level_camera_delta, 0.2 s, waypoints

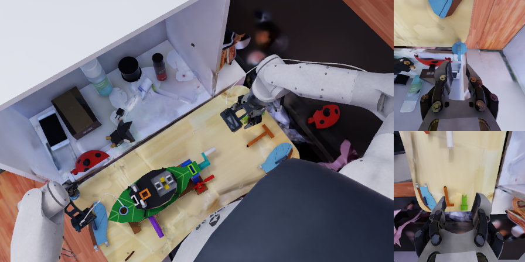R 148 1022 360, -28 94 -17, -53 0 85, 61. L -422 1065 124, -16 96 22, -79 1 -62, 30. Camera 1150, 0 95 30, 100 0 0

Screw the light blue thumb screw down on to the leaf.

R516507514500501500501 L500500500500500500501
